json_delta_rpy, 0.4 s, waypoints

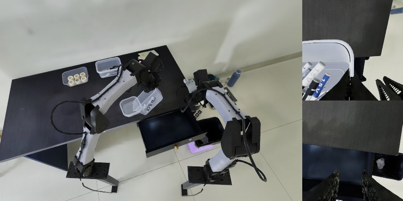R 367 -210 136, 32 22 -92, 44 -90 -6, 31. L 401 -27 211, 33 -33 -89, 40 -80 44, 1. Camera -122 -30 900, 53 3 -85, 4 -100 -1

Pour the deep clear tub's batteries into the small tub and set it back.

{"right": {"position": {"x": 0.0, "y": 0.0, "z": 0.1}, "grip": 0.34}, "left": {"position": {"x": 1.0, "y": 0.2, "z": 2.2}, "rotation": {"roll": 0.0, "pitch": -0.3, "yaw": 0.0}, "grip": 0.00}}
